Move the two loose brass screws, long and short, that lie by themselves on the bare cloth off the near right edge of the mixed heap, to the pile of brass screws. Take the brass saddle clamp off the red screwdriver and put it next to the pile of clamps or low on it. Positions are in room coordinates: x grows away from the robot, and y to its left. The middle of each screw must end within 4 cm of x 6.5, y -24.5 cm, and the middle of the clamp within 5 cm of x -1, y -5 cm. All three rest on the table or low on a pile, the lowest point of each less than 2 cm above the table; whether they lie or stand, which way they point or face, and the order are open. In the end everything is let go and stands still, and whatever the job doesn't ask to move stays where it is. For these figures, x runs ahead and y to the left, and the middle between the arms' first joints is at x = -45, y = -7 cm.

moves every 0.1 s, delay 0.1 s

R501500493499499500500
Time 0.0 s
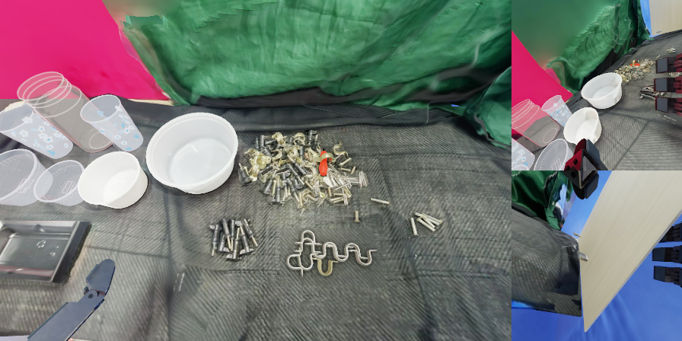C561 R652562213502536593404473512114e642558130 L426560256503535594600498497114e392545192

R501500487499498499500
R502500472497497498500
R504500459495496497500e511483456
R501500451494494495500e511477448
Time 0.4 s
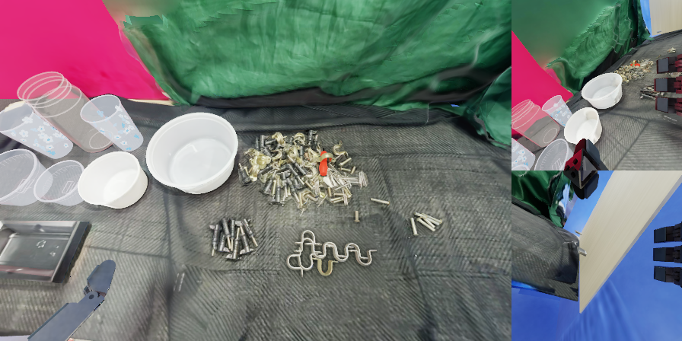C561 R654562202500540592403477510114e646554121 L426560256503535594600498497114e392545192

R497501447492493495500
R479500455490490494500
R463500463488488492500
R452500477488487491500e487480471
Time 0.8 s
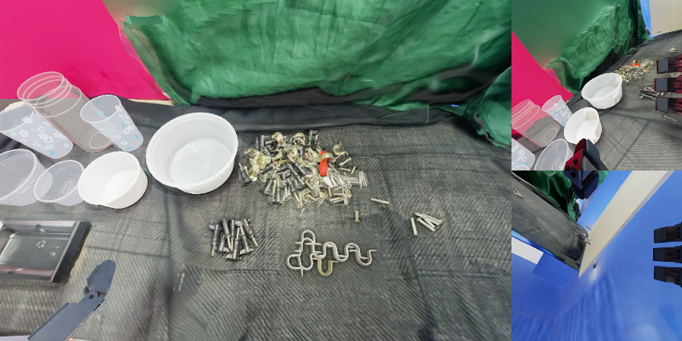C561 R648562184493551586401485501114e649545105 L426560256503535594600498497114e392545192

R447500488487486491500e483483476
R444502501486485491460
R442502511486485491460
R444503523487485491460
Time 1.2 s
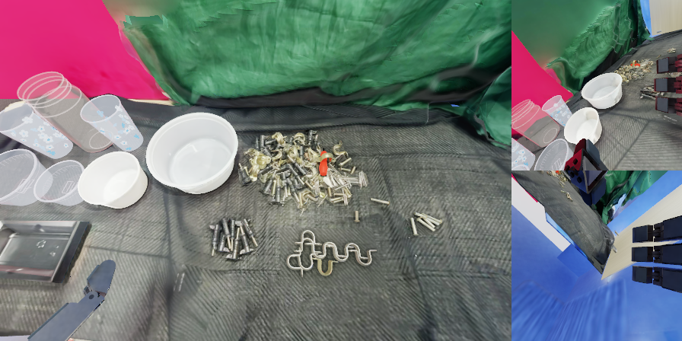C561 R625563181486570570402498482073e644540097 L426560256503535594600498497114e392545192

R447504532487485491460
R452507540488485491500
R456508545489486492491
R461510548489487492491
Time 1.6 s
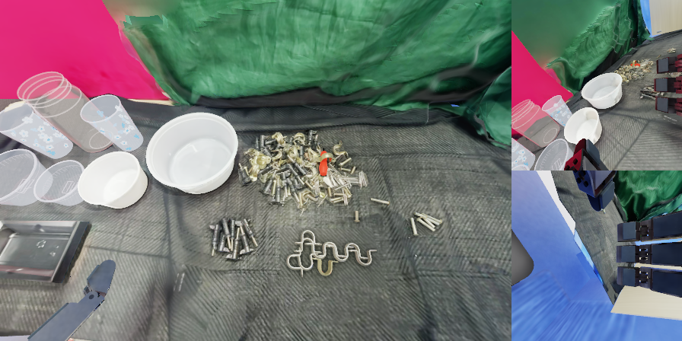C561 R603566196483585550408504461030e641542099 L426560256503535594600498497114e392545192

R465510550490487493500
R467511552490488493500
R469511553490488493500
R470511553490488494500
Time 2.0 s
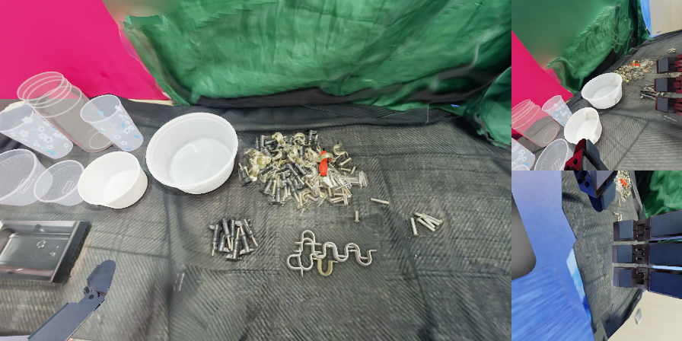C561 R589571218486594532418507443025e636548109 L426560256503535594600498497114e392545192

R470511553491488494500
R469511553491488494500
R470511554491488494500
R471512554491489494500
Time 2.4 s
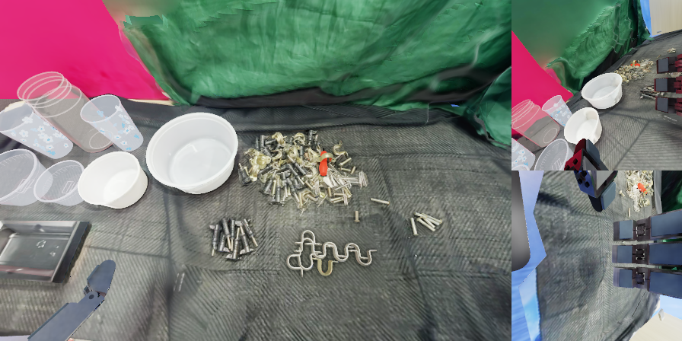C561 R578576242493599515430506429025e628554123 L426560256503535594600498497114e392545192

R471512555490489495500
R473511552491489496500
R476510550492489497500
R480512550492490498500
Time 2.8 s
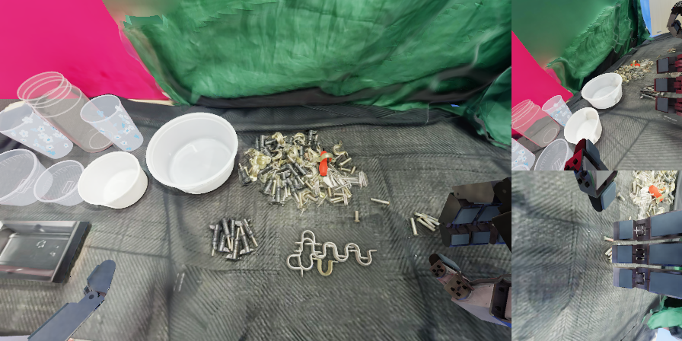C561 R568582265501600500443500418025e616555142 L426560256503535594600498497114e392545192

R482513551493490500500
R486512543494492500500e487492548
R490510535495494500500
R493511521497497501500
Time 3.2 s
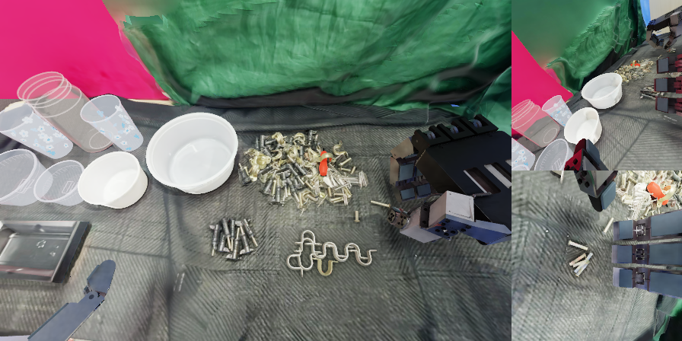C561 R560590285503599488455490411025e608552162 L426560256503535594600498497114e392545192

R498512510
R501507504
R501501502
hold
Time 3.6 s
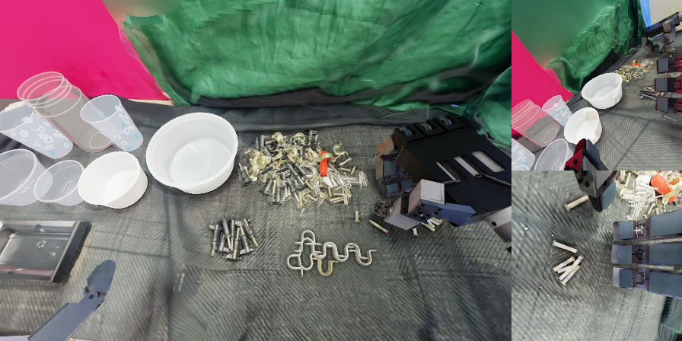C561 R560594288502599486455489411025e610552168 L426560256503535594600498497114e392545192

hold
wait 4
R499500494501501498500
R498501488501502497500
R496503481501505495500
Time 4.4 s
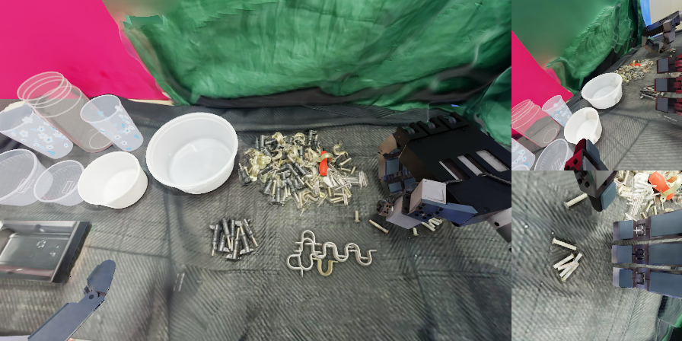C561 R561593287504599488453491412025e610552167 L426560256503535594600498497114e392545192

R493504474502507494500
R494502478502505495500
R497502485501504496500
R498501493
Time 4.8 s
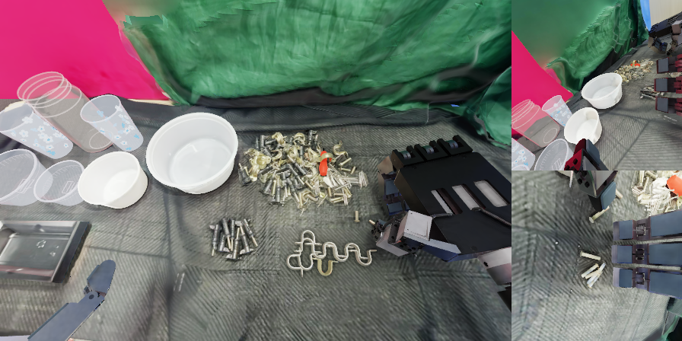C561 R559595277512599489446497416025e607552161 L426560256503535594600498497114e392545192

R499500498
hold
hold
R499504499
R497509498
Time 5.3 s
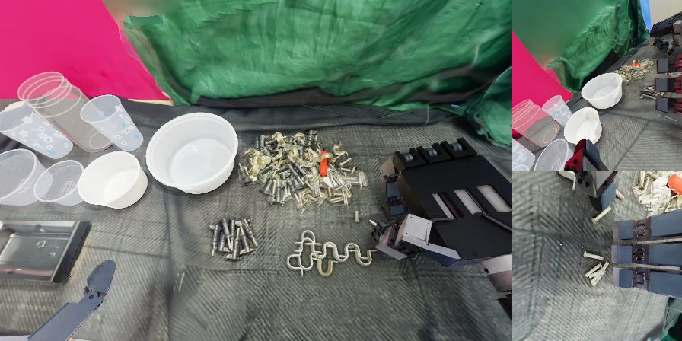C561 R558595277511599489445497417025e607552160 L426560256503535594600498497114e392545192

R498511500
R500510501
R501508500
R500506500
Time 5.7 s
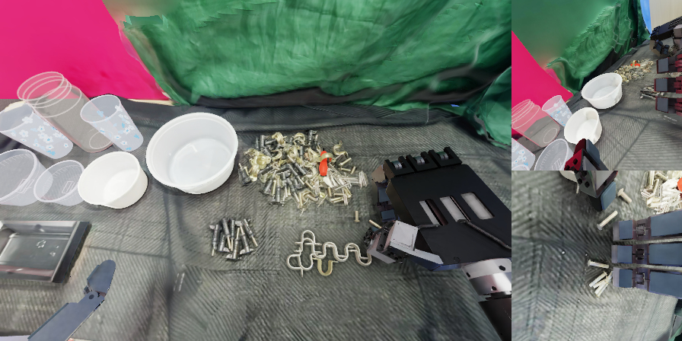C561 R557599276511599489445497416025e608552161 L426560256503535594600498497114e392545192

R500504500500500500494
R501504500500500500494
R501504500
R500504500
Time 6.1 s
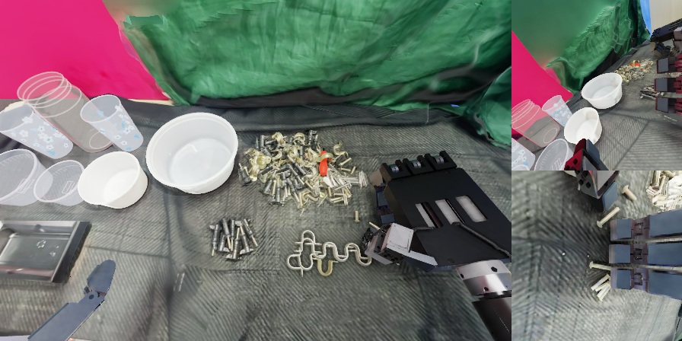C561 R557601276511599489445497416019e609553162 L426560256503535594600498497114e392545192

R500502500500500500492
R500501500500500500492
R500500500
hold
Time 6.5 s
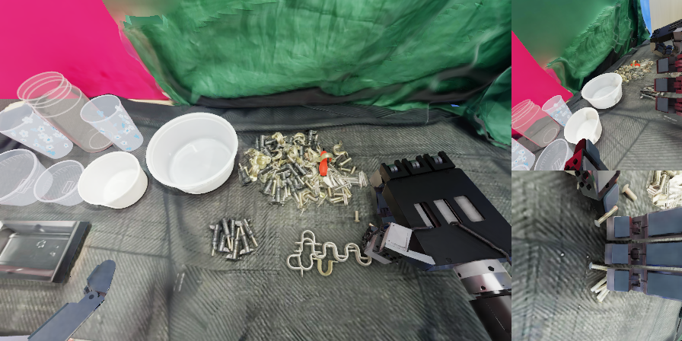C561 R556601276511599489445497416009e609553163 L426560256503535594600498497114e392545192

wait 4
R500496500
R500491500
R499488500
R499487500
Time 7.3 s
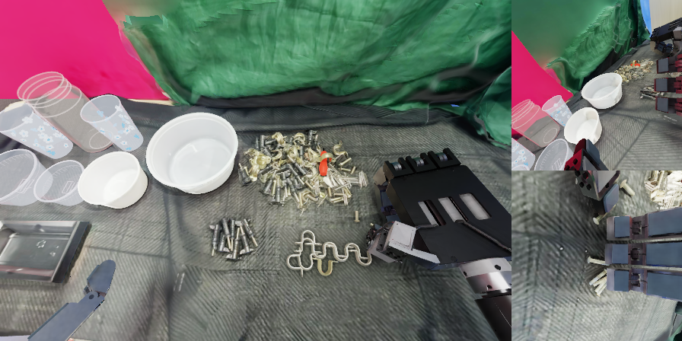C561 R558599277513599490445498416009e608553162 L426560256503535594600498497114e392545192

R499488499
R500490500
R499494500
R499498500e503501503
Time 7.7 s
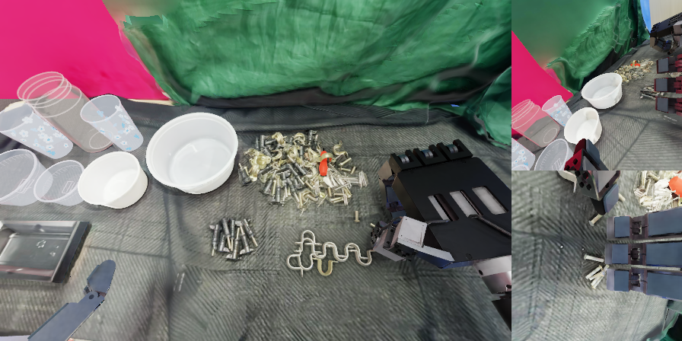C561 R558595277513599490445498416009e606552160 L426560256503535594600498497114e392545192

Re504502503
hold
hold
hold
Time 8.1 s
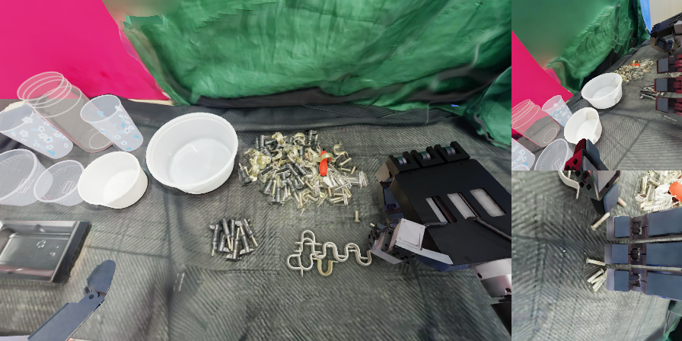C561 R556595276512599489445497416009e607552160 L426560256503535594600498497114e392545192

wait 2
R500504497501498501518
R501509495502496503518
R503512496501497502500
R503513498501498500500
R501509499
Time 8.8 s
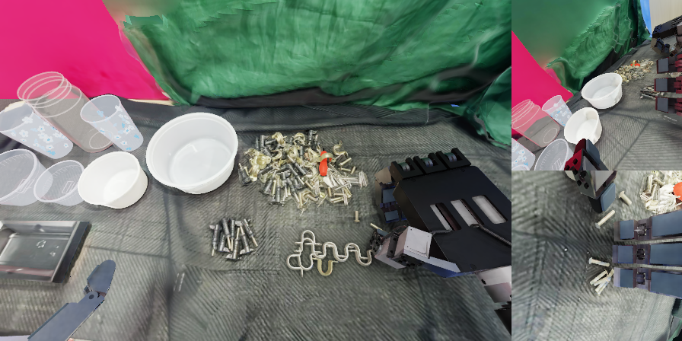C561 R557598275508599491449496414026e612554160 L426560256503535594600498497114e392545192

R501507500
R500505501500500500492
R501504501500500500492
R501504500
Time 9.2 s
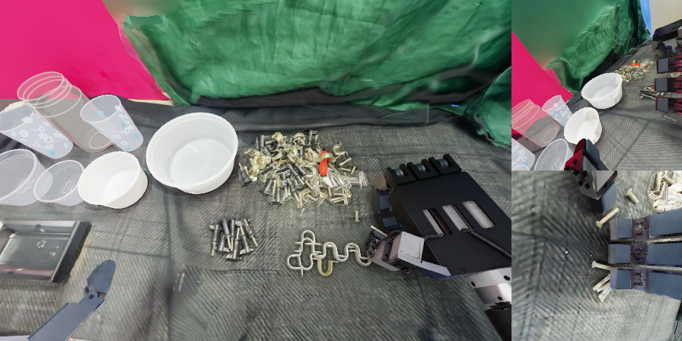C561 R557601275508599492449497414018e614555162 L426560256503535594600498497114e392545192

R500504500
R500502500500500500493
R501500500500500499493
hold
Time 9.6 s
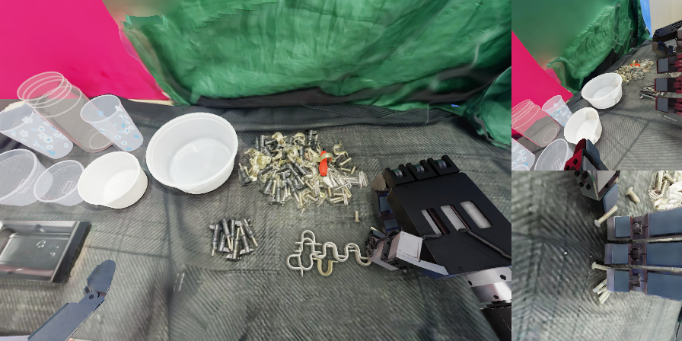C561 R557601275508599492449497414009e615555162 L426560256503535594600498497114e392545192

hold
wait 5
R500500499500500501510
R501501498500500501510
R502501497
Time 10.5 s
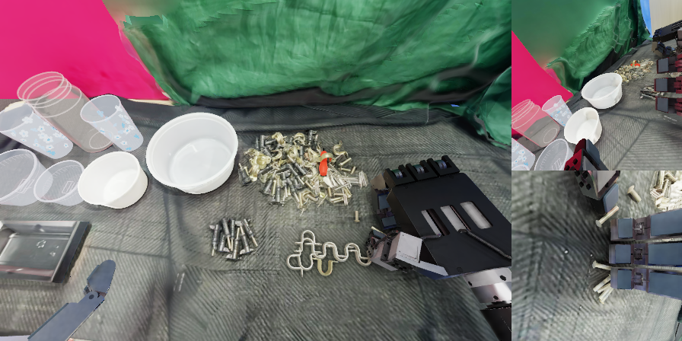C561 R557601275508599492449497414018e615555162 L426560256503535594600498497114e392545192

R502501497
R501501498
hold
hold
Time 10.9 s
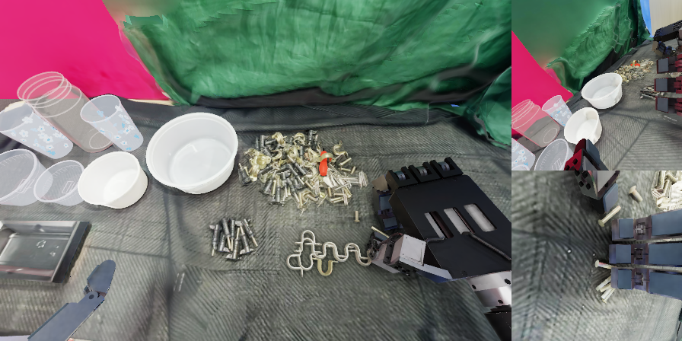C561 R557601274507599492449497414018e616556161 L426560256503535594600498497114e392545192

hold
R501502500
R501503500
R501501500500500500493
R501500500500500500493
hold
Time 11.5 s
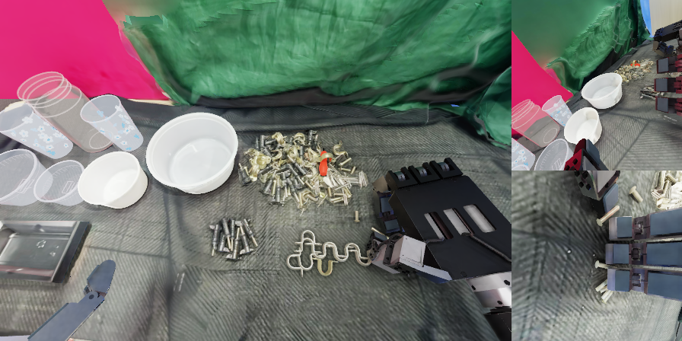C561 R557602274507599493449497414010e616556161 L426560256503535594600498497114e392545192

hold
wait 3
R500495500
R500490500
R499487499
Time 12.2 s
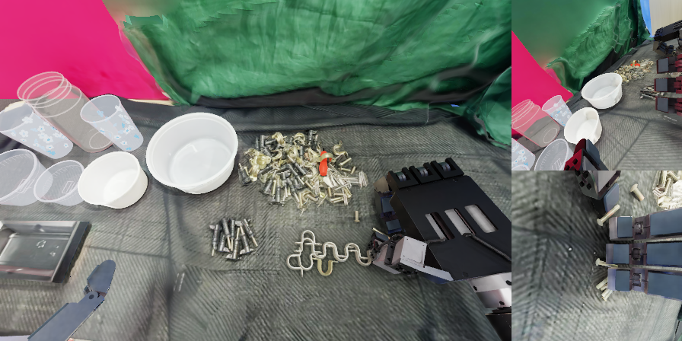C561 R559601274509599492449498414010e616556161 L426560256503535594600498497114e392545192

R499485500
R498486500
R498487499
R498493499
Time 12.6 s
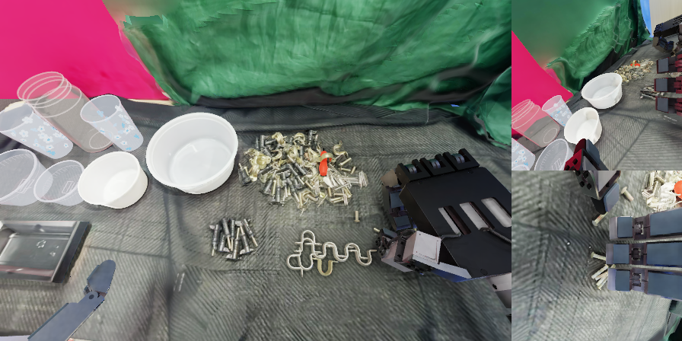C561 R559595274510599492449498414010e614555158 L426560256503535594600498497114e392545192

hold
hold
hold
R500501500500497501525
R501504500500495503525
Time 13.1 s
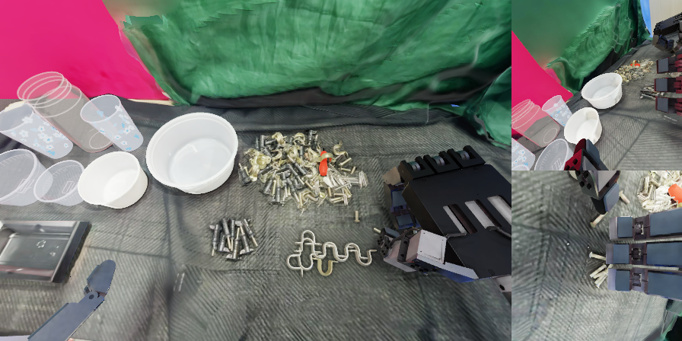C561 R558594274509599492450498413020e614555158 L426560256503535594600498497114e392545192

R502508500500494504496
R503511500500493503490
R502510500500495501500
R502508501
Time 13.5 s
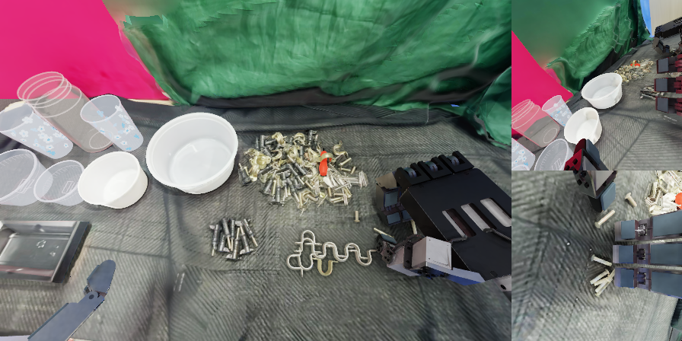C561 R559599273504600493458495409026e621557160 L426560256503535594600498497114e392545192

R500504501
hold
hold
hold
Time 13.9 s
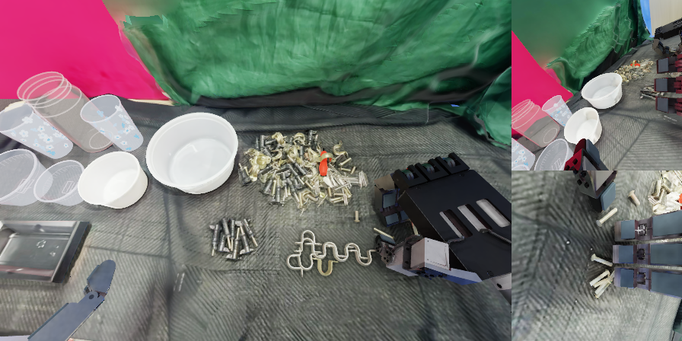C561 R559599273503600492459494409026e623558161 L426560256503535594600498497114e392545192

hold
R500502500
R500504500
R501504500500500500491
R500503500500500500491
R500504500
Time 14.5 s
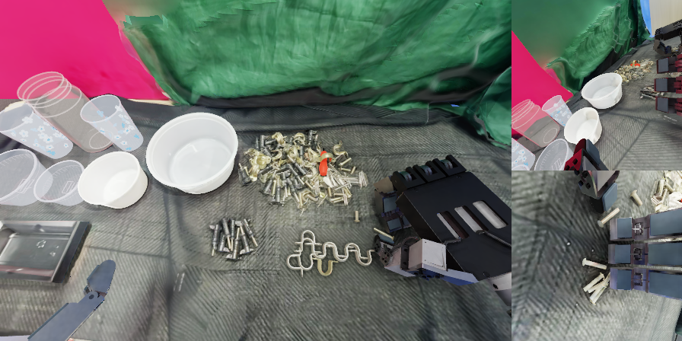C561 R558601273503600492459494409016e624558161 L426560256503535594600498497114e392545192

R500504500
R501502501501500500494
R501500500500500500494
R501500500
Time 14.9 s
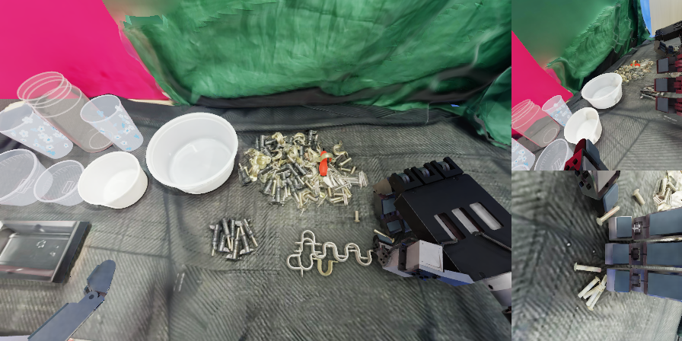C561 R558602273503600493459495409008e625558162 L426560256503535594600498497114e392545192

hold
hold
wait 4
R499496501
R499492501
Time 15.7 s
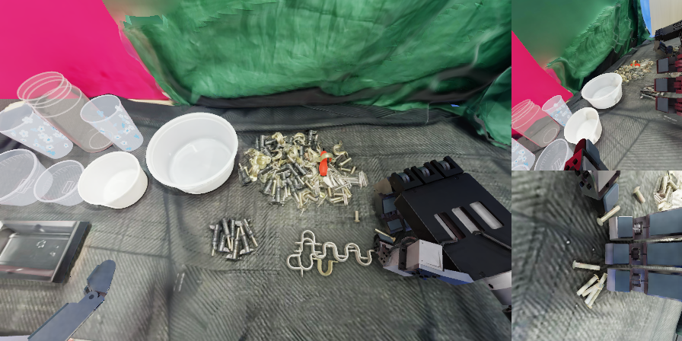C561 R559602274504600493459495409009e624558162 L426560256503535594600498497114e392545192

R500490501
R499487501
R499486501
R499485501
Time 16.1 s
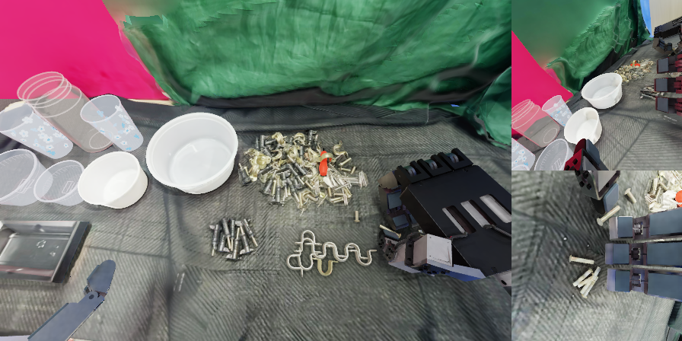C561 R559597275505600493459496409009e622557160 L426560256503535594600498497114e392545192

R499491501
R498498500
hold
hold
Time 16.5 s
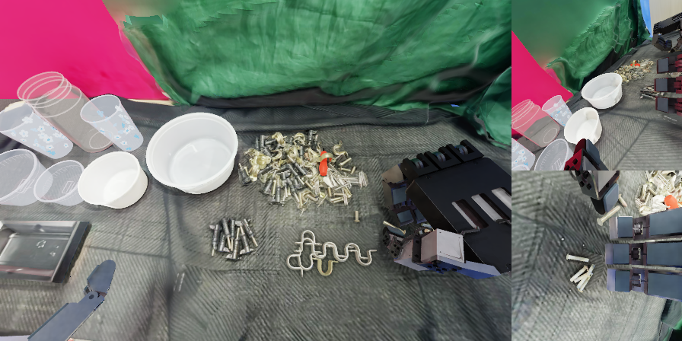C561 R559594275505600493459496409009e619557158 L426560256503535594600498497114e392545192

R504501493500501502500
R507502487499501504500
R512506477498501507500
R517507470498501510500
R516509474499501507500
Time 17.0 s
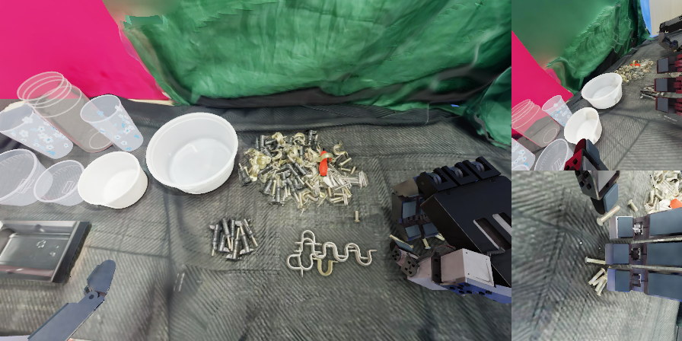C561 R562595267494599491458489410008e625558153 L426560256503535594600498497114e392545192

R512510480499501504500
R507513490
R503515497
R500509504
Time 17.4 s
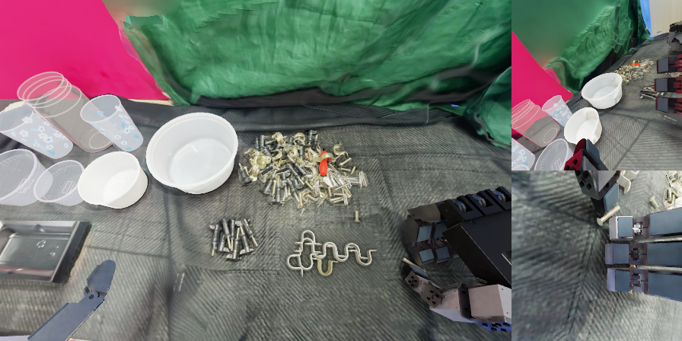C561 R565599260487599490458485410008e634560149 L426560256503535594600498497114e392545192

R497504509
R495500511
R495499511
R496500511
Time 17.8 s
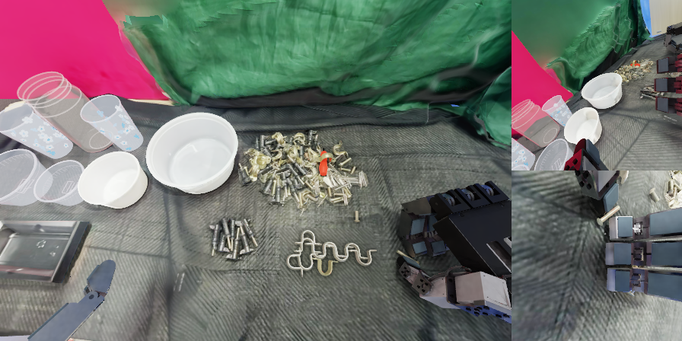C561 R565601264489599490458487410008e634560153 L426560256503535594600498497114e392545192

R496500511
R498492506
R501485502
R506486501500502499500
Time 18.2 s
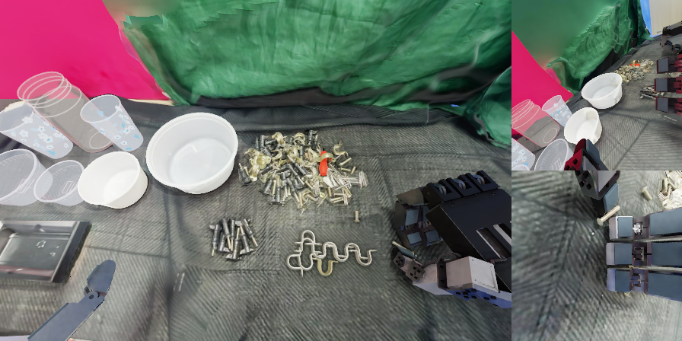C561 R564599267490599490458487410008e632560155 L426560256503535594600498497114e392545192

R510488502500505496500
R505494500500503498500
R499498499
hold
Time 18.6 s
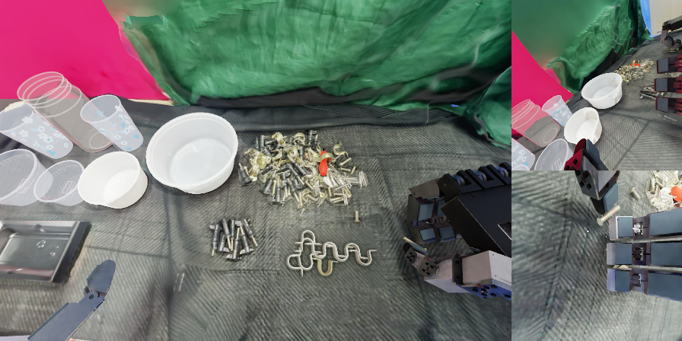C561 R566595268491599491454488412008e626559151 L426560256503535594600498497114e392545192

hold
hold
R506500502500501498500
R512501503500503495500
R523501507501505491500
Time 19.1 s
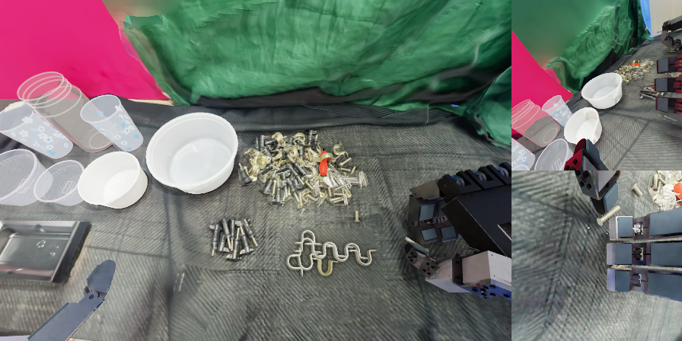C561 R569595268495599491453490412008e626559151 L426560256503535594600498497114e392545192

R533501510501507488500
R534502510501508489500
R530503509501507490500
R519509505501504493500
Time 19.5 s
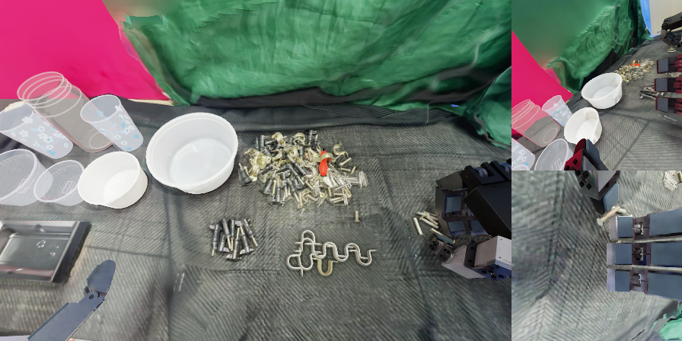C561 R582596272510599492443499418008e623558150 L426560256503535594600498497114e392545192

R508514502500502497500
R503511501
R501508500
R501503500500500500511
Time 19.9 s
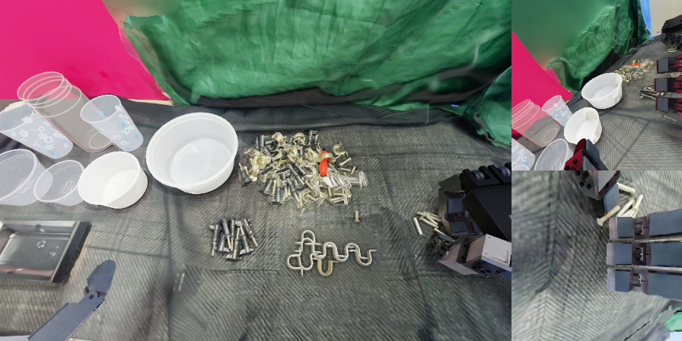C561 R585600272514599491440501420008e624558151 L426560256503535594600498497114e392545192

R501499501500500500511
hold
hold
hold
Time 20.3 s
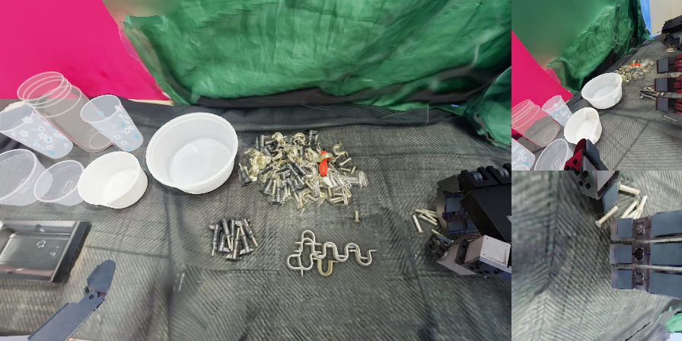C561 R585600272514599492441502420018e625558151 L426560256503535594600498497114e392545192

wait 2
R500493500
R499487500
R488483502501501502516
R476480504501502503516
R462486507502503504500
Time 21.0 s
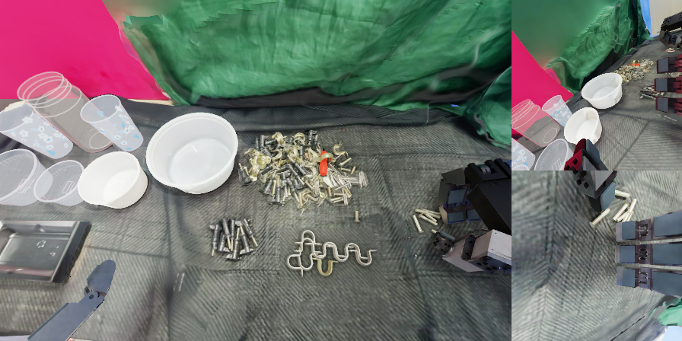C561 R583595274514599492440502420033e620557152 L426560256503535594600498497114e392545192

R450494509503504506500
R449496511503505505500
R449497512503505505500
R456498511503504504500
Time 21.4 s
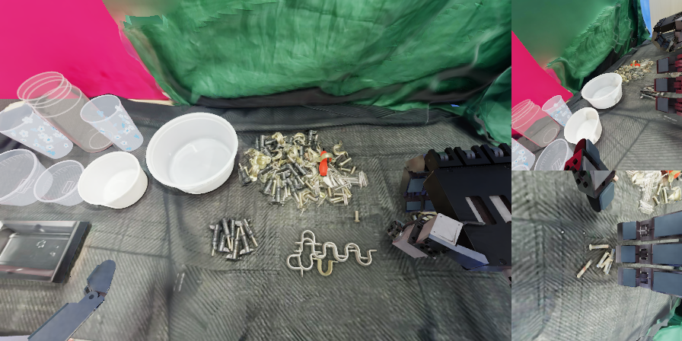C561 R560593279503600495434499425034e608552162 L426560256503535594600498497114e392545192

R463499509502504503500
R478504505
R491509502
R497506501
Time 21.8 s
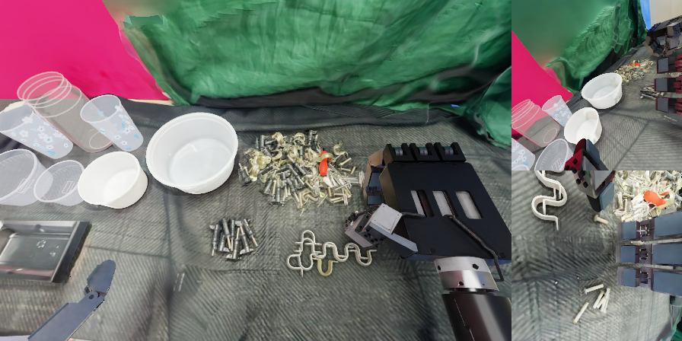C561 R548594281500600498432498427034e599547170 L426560256503535594600498497114e392545192

hold
hold
hold
R501504497501500500500
R502507494502500499500
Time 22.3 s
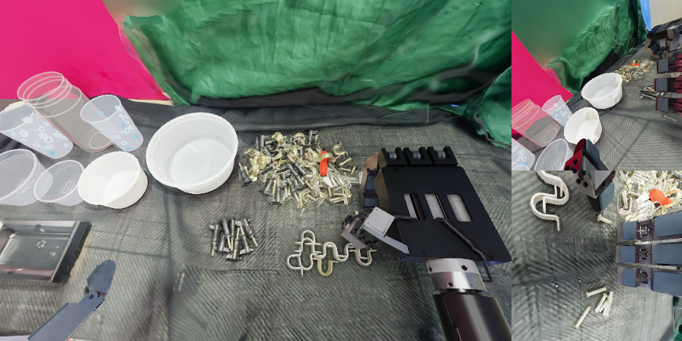C561 R548596281500600497432498427034e599546170 L426560256503535594600498497114e392545192

R502508497
R501511499
R498507500
R495502501
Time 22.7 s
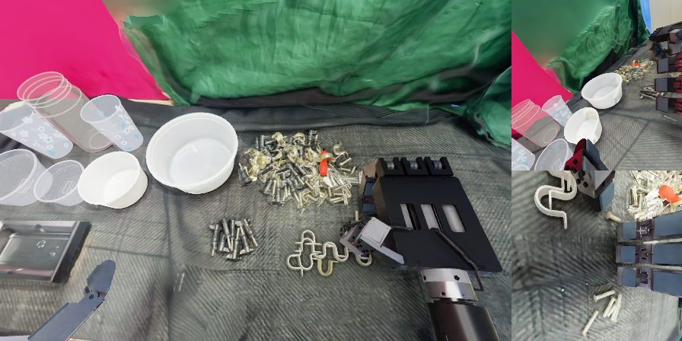C561 R549600279501600499431500427033e599546171 L426560256503535594600498497114e392545192

R494500501
R494500501
R493500501
R493500500
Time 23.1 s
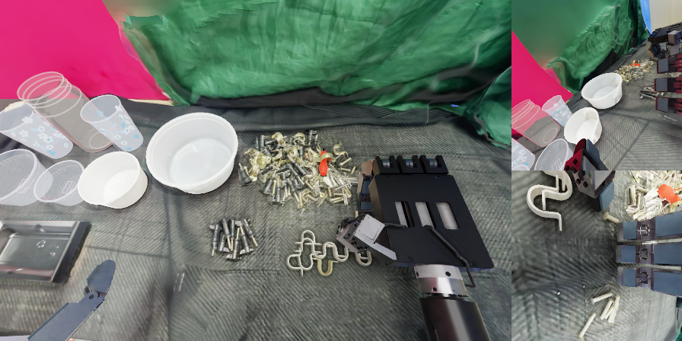C561 R548600280502600499431501428034e598545173 L426560256503535594600498497114e392545192

R493499499
R493499499
R493500499
R494500498
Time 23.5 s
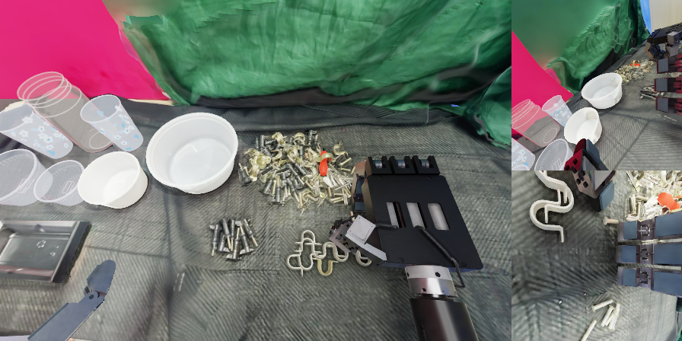C561 R545600280502600499431501428034e595543174 L426560256503535594600498497114e392545192

R494500497
R494500498
R498495500500500500492
R501491502500500501492
